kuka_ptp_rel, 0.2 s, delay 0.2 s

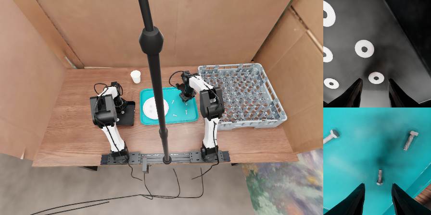R joints 13 119 89 -61 -1 -20, 389 -159 52, 3 2 -100, 55 -83 0, 33. L joints 7 111 71 -52 0 -44, 328 298 24, -3 0 -100, 78 -62 -2, 31. Camera -187 10 989, 49 0 -87, -2 -100 -2

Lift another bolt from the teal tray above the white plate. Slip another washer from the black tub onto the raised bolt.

R: PTP_REL {A1 0.01, A2 0.31, A3 0.54, A4 -0.31, A5 0.11, A6 0.07}
R: GRIP(34.1)
L: PTP_REL {A1 0.00, A2 0.00, A3 0.00, A4 0.01, A5 0.05, A6 0.00}
L: GRIP(31.8)
